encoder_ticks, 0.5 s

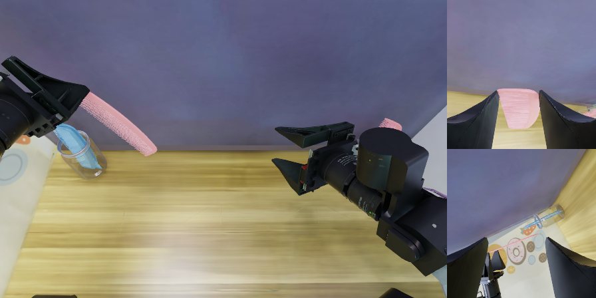R joints 31 54 46 -15 2 102, 281 -108 278, 80 44 -40, -44 -1 -90, 65. L joints -1 55 65 -21 11 -32, 328 254 366, 96 -20 -21, -5 -83 55, 45. Camera 1 3 717, 53 0 -85, 0 -100 0
2400,2664,2573,1873,2072,3211,65,2037,2677,2783,1805,2169,1681,45

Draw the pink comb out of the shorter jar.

2400,2664,2573,1873,2072,3211,64,1793,2677,2703,1805,1882,1303,35
